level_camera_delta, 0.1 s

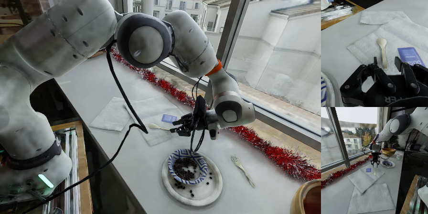R 105 524 561, -81 53 24, 27 -3 96, 49. Camera 558, 5 59 81, 100 -8 0

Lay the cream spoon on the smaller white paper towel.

R496502504498501504501
